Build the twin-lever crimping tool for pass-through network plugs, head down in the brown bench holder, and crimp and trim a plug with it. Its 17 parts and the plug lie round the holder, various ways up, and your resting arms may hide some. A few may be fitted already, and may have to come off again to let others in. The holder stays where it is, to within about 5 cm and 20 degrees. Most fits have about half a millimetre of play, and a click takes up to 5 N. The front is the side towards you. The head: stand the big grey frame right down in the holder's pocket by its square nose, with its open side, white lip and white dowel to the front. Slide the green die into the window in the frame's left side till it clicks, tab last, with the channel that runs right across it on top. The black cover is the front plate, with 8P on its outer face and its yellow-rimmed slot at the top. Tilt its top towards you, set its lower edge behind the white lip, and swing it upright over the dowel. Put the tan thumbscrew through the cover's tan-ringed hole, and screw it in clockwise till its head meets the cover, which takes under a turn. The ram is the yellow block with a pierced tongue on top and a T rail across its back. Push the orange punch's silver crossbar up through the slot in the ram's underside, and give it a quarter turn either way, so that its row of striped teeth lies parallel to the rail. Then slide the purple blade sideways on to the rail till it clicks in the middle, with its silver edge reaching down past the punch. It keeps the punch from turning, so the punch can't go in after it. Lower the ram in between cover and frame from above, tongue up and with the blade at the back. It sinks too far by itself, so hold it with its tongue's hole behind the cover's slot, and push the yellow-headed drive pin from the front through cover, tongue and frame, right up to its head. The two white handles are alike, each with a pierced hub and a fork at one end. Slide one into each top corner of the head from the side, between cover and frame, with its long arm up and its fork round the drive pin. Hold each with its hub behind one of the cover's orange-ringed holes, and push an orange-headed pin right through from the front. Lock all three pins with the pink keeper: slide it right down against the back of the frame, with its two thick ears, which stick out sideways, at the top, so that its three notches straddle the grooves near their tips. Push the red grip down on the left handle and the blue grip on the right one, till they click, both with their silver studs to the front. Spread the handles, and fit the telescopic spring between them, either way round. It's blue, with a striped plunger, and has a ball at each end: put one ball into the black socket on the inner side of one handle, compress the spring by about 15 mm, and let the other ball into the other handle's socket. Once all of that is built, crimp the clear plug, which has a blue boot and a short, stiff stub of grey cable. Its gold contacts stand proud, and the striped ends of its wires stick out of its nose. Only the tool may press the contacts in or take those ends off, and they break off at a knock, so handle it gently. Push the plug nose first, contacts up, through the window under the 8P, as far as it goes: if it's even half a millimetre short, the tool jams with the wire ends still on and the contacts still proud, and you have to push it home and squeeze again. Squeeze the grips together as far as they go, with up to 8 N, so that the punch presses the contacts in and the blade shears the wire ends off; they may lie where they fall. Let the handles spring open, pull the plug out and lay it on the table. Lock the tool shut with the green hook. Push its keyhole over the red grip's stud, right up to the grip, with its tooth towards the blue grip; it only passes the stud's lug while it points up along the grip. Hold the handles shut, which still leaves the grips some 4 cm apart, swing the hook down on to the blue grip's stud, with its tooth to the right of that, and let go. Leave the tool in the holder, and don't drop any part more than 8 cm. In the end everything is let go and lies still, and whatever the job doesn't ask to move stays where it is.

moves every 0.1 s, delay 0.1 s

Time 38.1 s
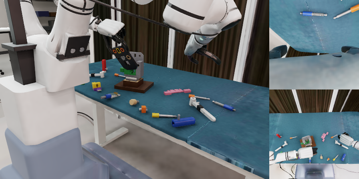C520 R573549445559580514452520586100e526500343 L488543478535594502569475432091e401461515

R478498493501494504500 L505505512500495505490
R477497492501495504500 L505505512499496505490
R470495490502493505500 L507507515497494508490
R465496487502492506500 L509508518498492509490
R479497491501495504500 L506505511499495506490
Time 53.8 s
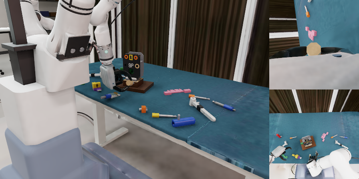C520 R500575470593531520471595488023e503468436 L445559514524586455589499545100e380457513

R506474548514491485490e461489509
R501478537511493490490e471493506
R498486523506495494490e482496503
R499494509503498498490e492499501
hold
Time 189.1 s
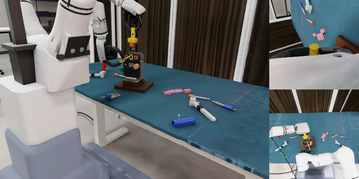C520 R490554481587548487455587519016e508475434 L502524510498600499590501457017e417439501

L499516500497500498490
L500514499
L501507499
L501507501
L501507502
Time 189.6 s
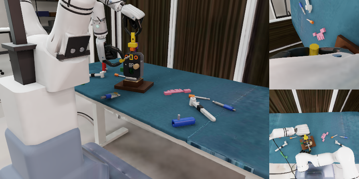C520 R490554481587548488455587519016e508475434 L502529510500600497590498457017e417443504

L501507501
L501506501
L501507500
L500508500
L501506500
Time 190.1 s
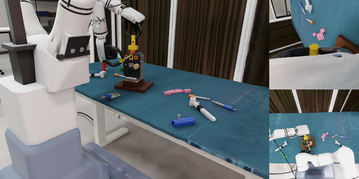C520 R490554481587548488455587519016e508475434 L502533511500600497590498457017e418446505

L501503500
hold
hold
hold
L500507500
L500514500
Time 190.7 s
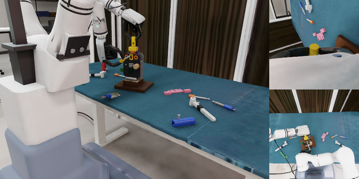C520 R490554481587548488455587519016e508475434 L503535511501600497590498457017e418447506

L499518499
L499517499
L500510499
L500509499
L500509499
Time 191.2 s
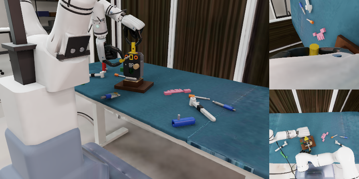C520 R490554481587548488455587519016e508475434 L502541511501600497590498457017e419452507

L499511499
L500508499
L500507499
L500507499
L499507499
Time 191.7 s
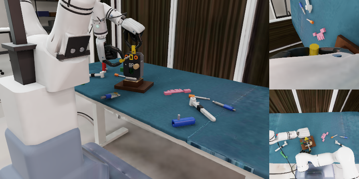C520 R490554481587548488455587519016e508475434 L502545511501600497590498457017e419454508

L500506499
L500504499
hold
hold
hold
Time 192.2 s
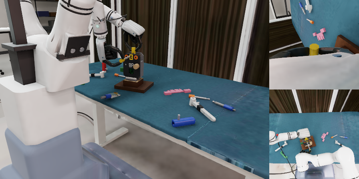C520 R490554481587548488455587519016e508475434 L502547511501600497590498457017e419456509

L500503500
L500506500
L500505500
L500505500
L500506500
L500504500
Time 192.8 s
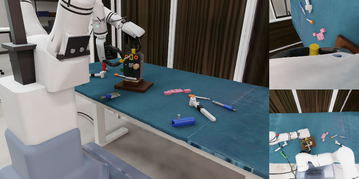C520 R490554481587548488455587519016e508475434 L502550511501600497590498457017e420458509

hold
hold
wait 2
R502500504497500502490
R503500507495500503490
R501500505496501502490
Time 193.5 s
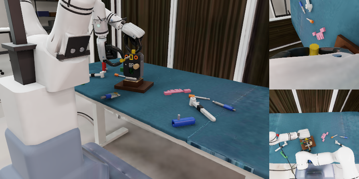C520 R491554482587548487454587516016e508475434 L502550511500600497590498457017e420459509

R500501503
R501501505
R501501504
R500501504
R501501506
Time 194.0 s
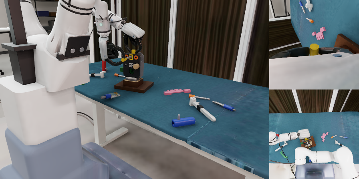C520 R492554485586549485453587514016e507475435 L502550511501600497590498457017e420459509

R501500505
hold
hold
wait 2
R501500504
R503500507
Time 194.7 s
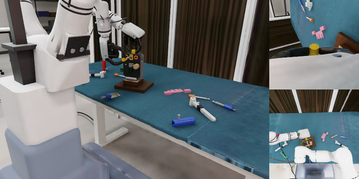C520 R492554486586549485453587514016e506475435 L502550511501600497590498457017e420459509

R503500508
R503500507
R502500506
R502500505
R502500506
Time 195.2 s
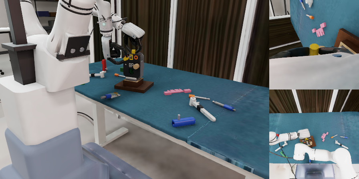C520 R494554490586549485453587514016e505476436 L502550511501600497590498457017e420459509

R502500506
R501500504
R500499502
R500499502
R500499502
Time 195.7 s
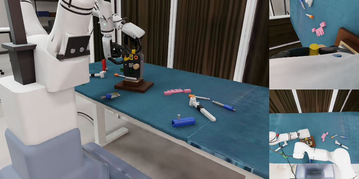C520 R495554491586549485453587514016e504476436 L502550511501600497590498457017e420459509

R500499502
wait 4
R502499505
R503499508
R502500506
R501501502
R502501503
R502500504
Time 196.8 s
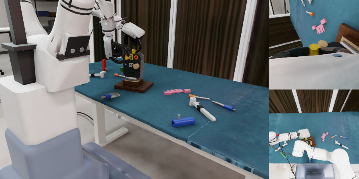C520 R496554494586549486453587514016e502476437 L503550511501600497590498457017e420458509

R502501504
R502501504
R502501504
R502500502
R502500501 L499500498
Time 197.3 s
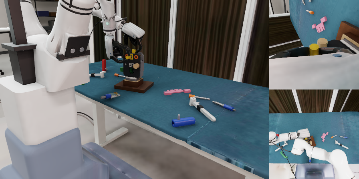C520 R496554496586549485452587514016e500477437 L503550512501600497591498458017e420458509

R502500501 L499500498
R502500501 L499500498
R502500501 L500500498
R502500501 L500500498
R502500501 L500500498
R502500501 L500500498
R502500501
R502500501
R502500501
R502500501
R502500501
R503500505
R505500507
R505500509 L499500498
R506500510 L499500497
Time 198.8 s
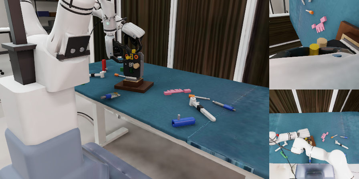C520 R497554497585550485452587513016e499477438 L503550512501600498591498458017e420458509

R506500510 L500500497
R507499512 L500500497
R504499507 L500501498
hold
hold
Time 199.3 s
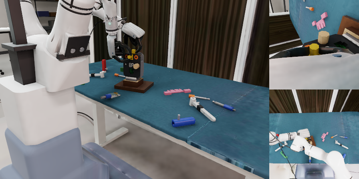C520 R499554501586549485452587514016e497477439 L502550511501600497591498458017e420458509

hold
hold
R501500502
R501500503
R501500502
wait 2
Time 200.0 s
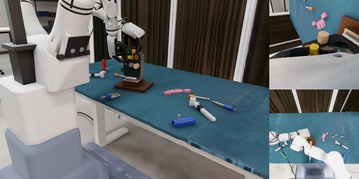C520 R499554501586549485453587514016e496477439 L503550511501600497591498458017e420459509

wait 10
R500500500
R499501498
R499501497
R499500497
R499500498
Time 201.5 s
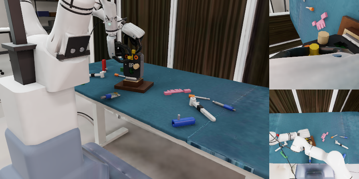C520 R499555500586549485453587514016e497477439 L502551511501600497590498457017e420459509

hold
hold
hold
R499500499500501501517 L500499501501500500519
R499500499500501501517 L500499501501500500519
R500500499500500500513 L500499501500500500515
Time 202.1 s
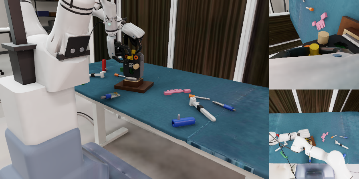C520 R498554500586549485453587515018e498477438 L502551510500600497590498457020e420459509

R500501497499500500505 L501499503501500499505
R501501497 L500500504
R501501498 L499500502
R501501498
hold
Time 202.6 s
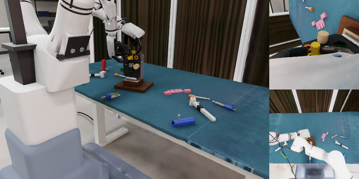C520 R498554500586550485452587515021e498477438 L502550510501600497590498457025e420458509

hold
hold
hold
R500500500500500500512 L500486501
R500500500500500500512 L500472501
R488493502500500500508 L497472504499498499500
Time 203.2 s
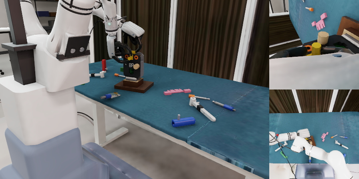C520 R498554500586550485452587515027e497477438 L502547511501600496590498457025e418457509

R476486504 L491481506498495499500
R475483502499495498500 L482492512495490498500
R482484497497492496500 L476496516493486497500
R494484492495488493500 L472500518492484497500
R499483489495485492500 L472500517491483496500
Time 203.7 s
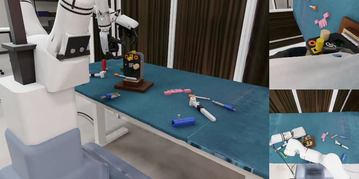C520 R491548499589545490456589508029e492474440 L495540516506599490595491472025e409451511

R504484488494484492500 L471503517491483496500
R505485489494484492500 L470506517491483496500
R505488489494484492500 L471510516490483496500
R505490489493483493500 L471513516490483496500
R506491490493484493500 L471515516491483496500
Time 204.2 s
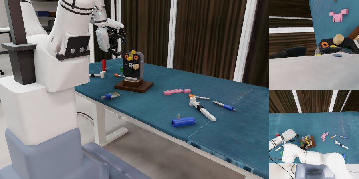C520 R493541494594532513470594487029e494469439 L481543525518596479598482503025e393454514

R506491490494484493500 L472516515490483496500
R505492490494484494500 L473517515490484496500
R506492491494484494500 L473517515491484496500
R506493491494484494500 L472517515491484496505
R506494491493484494500 L472517515491484495505
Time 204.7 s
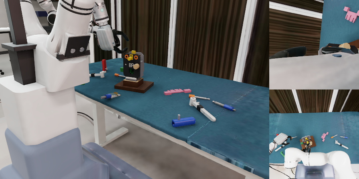C520 R495536489589523538488594469029e499466437 L466551534532590472591478534025e382462515

R506495492493484494500 L472517516491483495500
R506496493494484494500 L472518516491483496500
R507498493494484494500 L473517516491484496500
R507498494493483494500 L473517517492484496500
R507499494493483495500 L472517517492483496500
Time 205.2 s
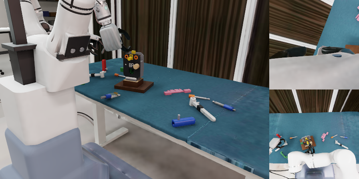C520 R498535485577520561510590457029e503464435 L452559542548582470575479563026e374471514

R508500494493484495500 L472517516491483495500
R508501495493485495500 L473519516492484495500
R508502496494485495500 L474520516492484496500
R505501498497490497500 L484513509495490498500
R505502498496491497500 L484515509495491498500
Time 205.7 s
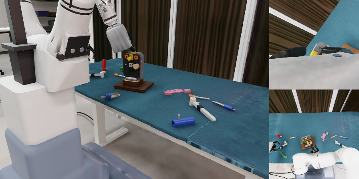C520 R502535483559522578531583453029e508463433 L438568550561574474553485583026e368480512

R505503499495487496500 L481520513494488497500
R506502498496490497500 L482519511495490498500
R506503499496491497500 L484519508495491497500
R506504499495488496500 L481522511494489497500
R506504499496490497500 L482523510495489498500
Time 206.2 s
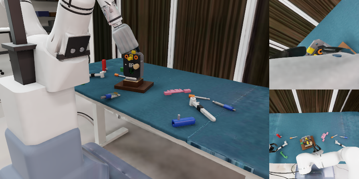C520 R504537482544526586545576454029e511462431 L430576556569569479536492593026e365487510

R506504499496490497500 L483522510495490498500
R506505500495488496500 L481524511494488497500
R506505500496490497500 L482523510495490498500
R506506500496488497500 L492513504497495498500
R507508500494485495500 L499504501
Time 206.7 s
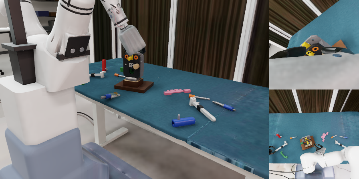C520 R507539481528532591559569458029e514462429 L421587561575564486519499598026e365496507

R510509500493484494500
R510510501493484494500
R511511501494485494500
R510512501494484494500
R510512501493484494500
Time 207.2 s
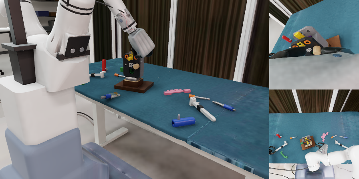C520 R512545481505542591577557470029e517463426 L420588561576564486518500598026e365496507

R511512502493484494500
R511513502493485494500
R512513502493485493500
R511514503493485493500
R511515503493485493500
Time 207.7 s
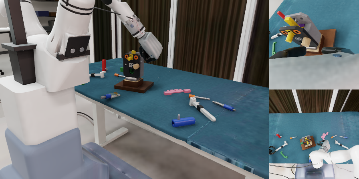C520 R517551482485555582589543487029e519464425 L420588561576564486518499598026e365497507

R510515502493485493500
R511515502493485492500
R511516503493485492500
R511516503492485492500
R511516502492485492500
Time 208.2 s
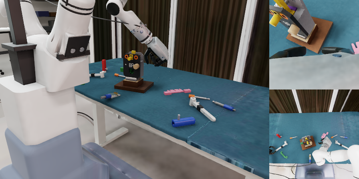C520 R523559482473569567595529508029e520466425 L420588561576564486518499598027e365497507

R511516502493485491500
R511516502492486491500
R511516502492486491500
R510515504493486490500
R510515503492485490500
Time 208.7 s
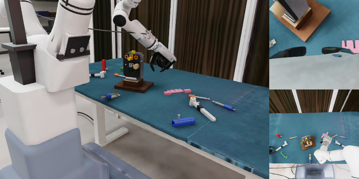C520 R530567482471582549594516529029e518470427 L420588561576564486518499598027e365497507

R510515502491485490500
R511514502492486489500
R510514502492486489500
R510513501492486489500
R511512501492487489500
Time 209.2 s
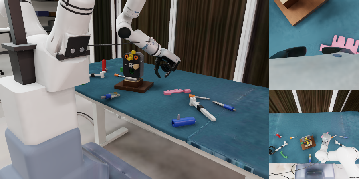C520 R536574482479593529586504550029e515475430 L420588561576564486518499598027e365497507

R511513501491487489500
R511512501491487488500
R510512500492488488500
R510511499491488488500
R511510499491488488500
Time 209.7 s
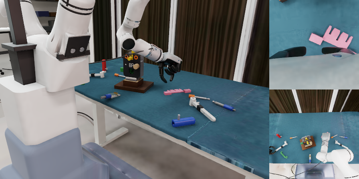C520 R543580482495599511573496568029e511481432 L420588561576564486518499598027e365497507

R511509499491488487500
R511509498491488487500
R511508498491489488500e496516499
R512507497491489487500e496517498
R512508495491489487500
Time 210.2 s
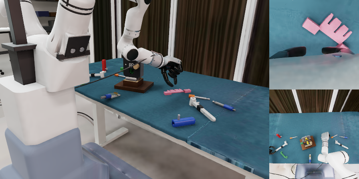C520 R550584480518598496557493582029e507488433 L420588561576564486518499598027e365497507

R512508495491489487500
R512506496491490487500
R512505495491490486500
R511504495492491487500
R509504494493493489500
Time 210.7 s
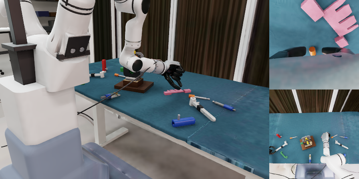C520 R557587478543589486539495592029e504496432 L420588561576564486518499598027e365497507

R507502496494494491500
R503502498497497496500e505506495
R503501498497497496500e507505494
R506500497497497495500
R507500497496496493500
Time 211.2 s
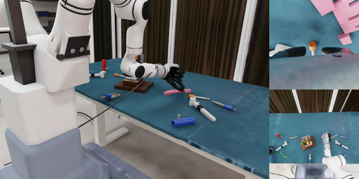C520 R560588476555582483531499595029e505501430 L420588561576564486518499598027e365497507

R505501497495496493500
R503501498497497496500
hold
Re504502497
Re504501497
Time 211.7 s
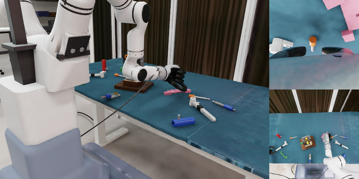C520 R563588474562576482527501596030e504503429 L420588561576564486518499598027e365497507

hold
hold
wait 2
R506507498 L507506499
R511513497 L512510498
R509516494 L514511496
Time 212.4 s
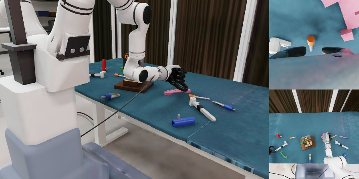C520 R565588475562576482527500596030e506505427 L422589561576564486518499598027e365498507

R506514495 L511509497
R504510497 L508506499
R503508498e506509490 L507505500
R503508498e506508490 L506505500
R503506497 L505504499
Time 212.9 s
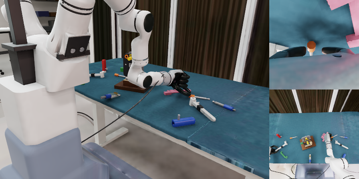C520 R568593474562576482526501596030e507510423 L426593560576564486518499598027e368502506

R502505498 L505504499
R502507498 L505504500
R503508497 L506504499
R501507498499500500483 L504503500
R499504499499500500483 L502501500
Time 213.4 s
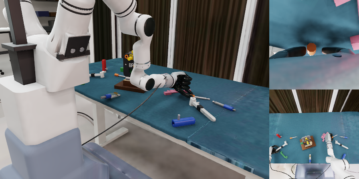C520 R570595473562576482527501596029e508513420 L429595559576564486518499598027e370504506

R498503499500500500476e504502495 L500500500500500500469
R499502499500500500485e505502495 L500499500500500500469
R500502499500500501489 L500500500500500500491
R500502498500500501489 L500500501500500500491
R499502499500500501489 L500499501500500500491
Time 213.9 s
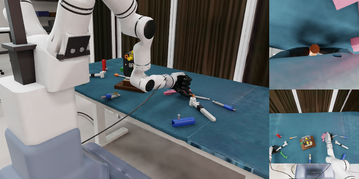C520 R570596473563576482527501596016e508514419 L429595559576564486518500598013e370504506

R499502499
R499501499
hold
hold
hold
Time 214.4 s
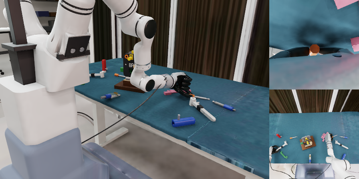C520 R570596473562576482527501596016e509514419 L429595559576564486518500598013e370504506

hold
L500500500500500500514
L500500500500500500509
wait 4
L500502500
L500503500
